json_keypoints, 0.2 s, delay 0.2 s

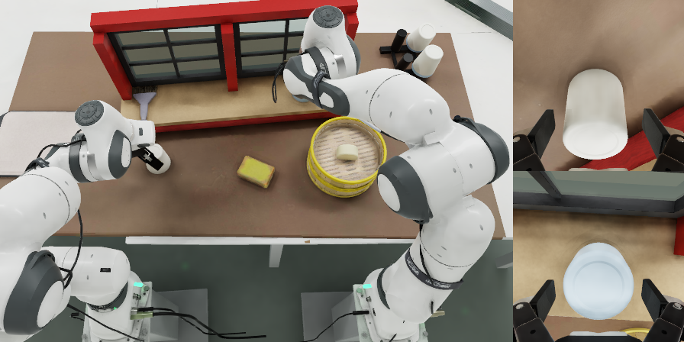R 593 -166 132, 22 4 -97, 15 -99 0, 88. L 371 314 60, 17 -12 -98, 65 76 1, 88. Camera -175 -22 1135, 42 1 -91, 0 -100 -1
{"right": {"points": [566.2, -171.0, 249.1, 584.6, -113.2, 132.5, 601.3, -219.5, 132.1]}, "left": {"points": [350.9, 328.7, 177.3, 406.0, 354.6, 60.8, 336.1, 272.9, 59.2]}}

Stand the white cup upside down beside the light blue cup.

{"right": {"points": [545.7, -193.1, 306.7, 564.9, -135.6, 190.0, 580.8, -242.0, 189.7]}, "left": {"points": [360.1, 319.8, 172.0, 401.1, 328.8, 54.7, 356.4, 278.3, 54.5]}}
